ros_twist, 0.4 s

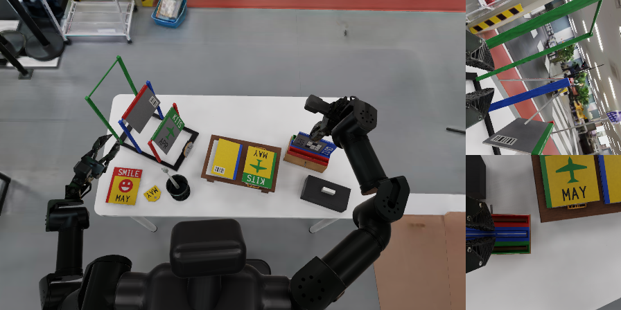R 569 -367 213, 8 25 -97, 95 -32 0, 7. L 539 406 203, 92 -37 -13, -39 -86 -32, 24. Camera 35 -48 1315, 37 -1 -93, 2 -100 2

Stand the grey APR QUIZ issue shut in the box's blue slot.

right_twist: {linear: {x: 0.004, y: 0.009, z: -0.022}, angular: {x: -0.05, y: 0.02, z: 0.00}}
right_gripper: {position: 0.000}
left_twist: {linear: {x: 0.000, y: 0.000, z: 0.000}, angular: {x: 0.00, y: 0.00, z: 0.00}}
left_gripper: {position: 0.023}
